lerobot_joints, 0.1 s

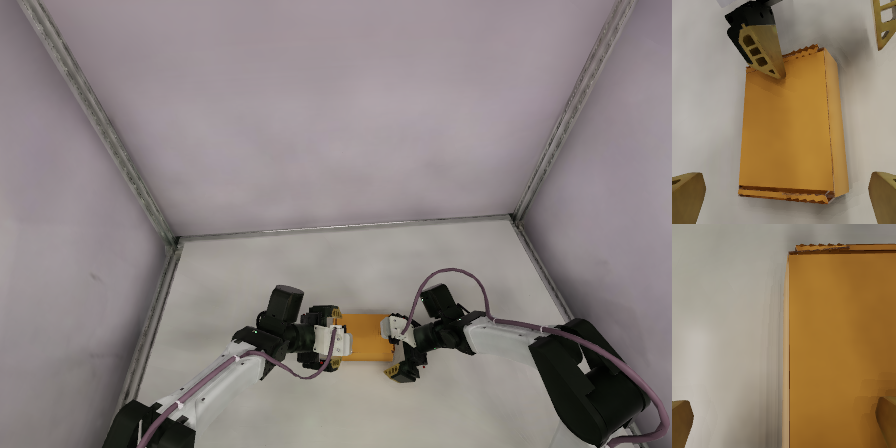R joints 22 104 51 -8 -45 -52, 300 -56 54, 5 78 -63, 100 -7 -1, 90. L joints -25 89 53 -14 31 70, 311 61 127, 27 -70 -66, -89 9 -46, 79. Camera -41 63 884, 68 -2 -73, -7 -100 -3
{"right_j1.pos": 22.5, "right_j2.pos": 103.9, "right_j3.pos": 51.3, "right_j4.pos": -8.3, "right_j5.pos": -44.6, "right_j6.pos": -52.0, "right_grip.pos": 97, "left_j1.pos": -25.4, "left_j2.pos": 88.9, "left_j3.pos": 52.8, "left_j4.pos": -14.2, "left_j5.pos": 31.0, "left_j6.pos": 69.6, "left_grip.pos": 85}

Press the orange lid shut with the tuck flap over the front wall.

{"right_j1.pos": 22.2, "right_j2.pos": 100.7, "right_j3.pos": 53.8, "right_j4.pos": -13.9, "right_j5.pos": -44.5, "right_j6.pos": -52.0, "right_grip.pos": 97, "left_j1.pos": -25.4, "left_j2.pos": 88.9, "left_j3.pos": 52.8, "left_j4.pos": -14.2, "left_j5.pos": 31.0, "left_j6.pos": 69.6, "left_grip.pos": 86}
